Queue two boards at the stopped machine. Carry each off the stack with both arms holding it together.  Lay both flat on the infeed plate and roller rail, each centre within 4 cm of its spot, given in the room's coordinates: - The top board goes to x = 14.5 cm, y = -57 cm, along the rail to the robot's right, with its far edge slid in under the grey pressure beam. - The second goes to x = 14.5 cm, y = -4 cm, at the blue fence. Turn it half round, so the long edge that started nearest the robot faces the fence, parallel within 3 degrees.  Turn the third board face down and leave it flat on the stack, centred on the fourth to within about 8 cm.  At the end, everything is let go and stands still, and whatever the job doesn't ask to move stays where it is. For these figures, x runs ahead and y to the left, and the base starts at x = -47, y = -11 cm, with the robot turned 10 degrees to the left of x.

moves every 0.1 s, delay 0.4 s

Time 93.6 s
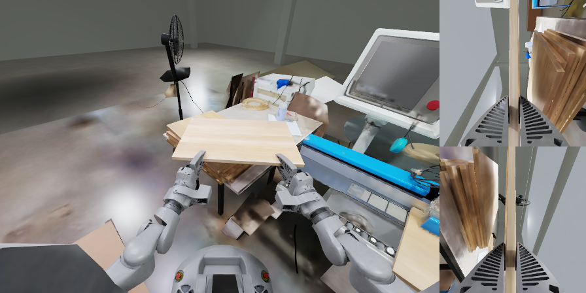C536 R561612388477492597498400492022e589590224 L486612395530492595502600507020e413588251 E500536

R501496500 L497494502 B502492481
R501496500 L497494502 B502491480
R501496500 L497494502 B502491480
R501496500 L497494502 B502491480
R501496500 L497494502 B502492480
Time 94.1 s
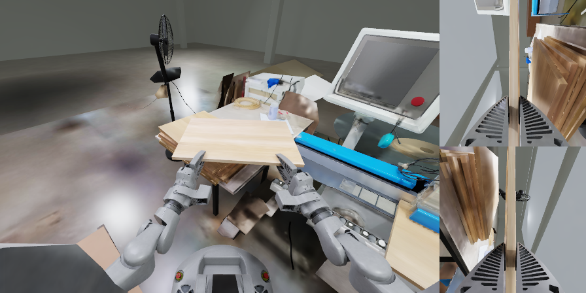C536 R561612388477492597498400492022e589590224 L487612396531492595502600507020e413588251 E500536

R501496500 L497494502 B502492481
R501496500 L497494502 B502492481
R501496500 L497494502 B502492480
R501496500 L497494502 B503492480
R501496500 L497494502 B503492480
